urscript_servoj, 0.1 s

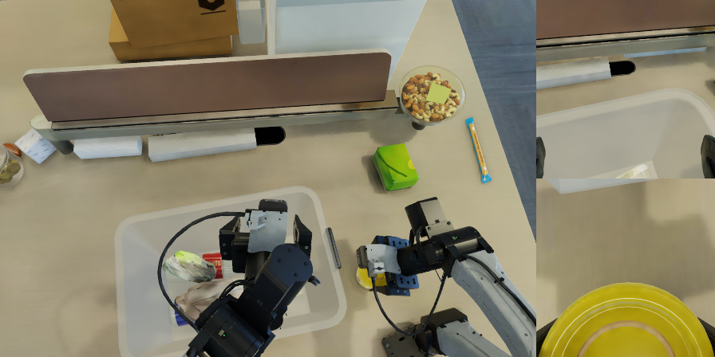R joints -6 63 37 -59 -32 -77, 172 -238 80, 13 52 -85, 96 -28 -3, 76. L joints -61 91 90 -35 -33 -22, 297 -35 304, 80 -33 -50, -38 -93 0, 98. Camera 112 30 951, 37 -14 -92, -35 -94 0
servoj([-0.1003, 1.0934, 0.6408, -1.0295, -0.5570, -1.3453]) # right
rq_move(57) # right
servoj([-1.0596, 1.5964, 1.5629, -0.6030, -0.5713, -0.3807]) # left
rq_move(2) # left

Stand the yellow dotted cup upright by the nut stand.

servoj([-0.3069, 1.1686, 0.8120, -1.1757, -0.5693, -1.5284]) # right
rq_move(62) # right
rq_move(1) # left
